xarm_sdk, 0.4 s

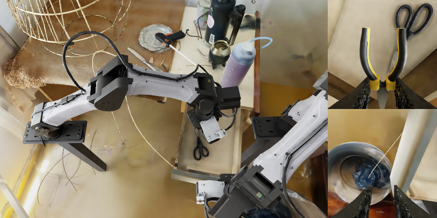R -223 -164 26, 1 4 -100, 100 -4 0, 33. L 32 -130 -15, 1 -13 -99, -36 92 -13, 34. Camera -280 5 748, 44 1 -90, -1 -100 -2
right.set_servo_cartesian([-222.5, -163.5, 26.4, 179.8, -2.1, 87.9])
right.set_gripper_position(296)
left.set_servo_cartesian([32.3, -129.5, -15.0, -172.5, -2.1, -158.8])
left.set_gripper_position(305)

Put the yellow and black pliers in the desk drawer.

right.set_servo_cartesian([-222.5, -163.5, 26.4, 179.7, -2.1, 87.9])
right.set_gripper_position(307)
left.set_servo_cartesian([28.1, -159.6, -55.1, -167.6, -2.7, -161.7])
left.set_gripper_position(0)
